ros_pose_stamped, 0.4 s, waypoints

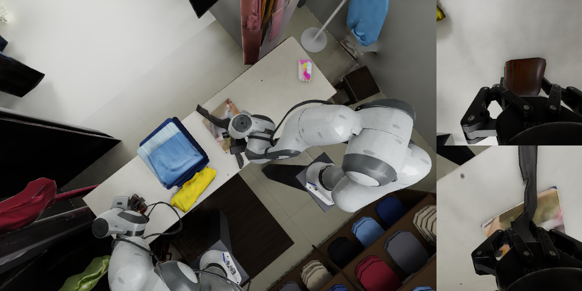R 440 -145 27, 0 0 -100, 44 90 0, 38. L 467 484 8, 0 0 -100, -10 100 0, 80. Camera 385 9 1129, 6 -4 -100, -63 -78 0
right_pose: {position: {x: 0.4400, y: -0.1448, z: 0.0268}, orientation: {x: 0.224, y: 0.975, z: -0.001, w: 0.003}}
right_gripper: {position: 0.0382}
left_pose: {position: {x: 0.4670, y: 0.4844, z: 0.0076}, orientation: {x: 0.049, y: -0.999, z: 0.000, w: 0.001}}
left_gripper: {position: 0.0805}

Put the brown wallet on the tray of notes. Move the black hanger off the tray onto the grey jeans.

right_pose: {position: {x: 0.4394, y: -0.1441, z: 0.0250}, orientation: {x: 0.226, y: 0.974, z: -0.001, w: 0.000}}
right_gripper: {position: 0.0680}
left_pose: {position: {x: 0.4676, y: 0.4843, z: 0.0067}, orientation: {x: 0.049, y: -0.999, z: -0.001, w: -0.001}}
left_gripper: {position: 0.0410}
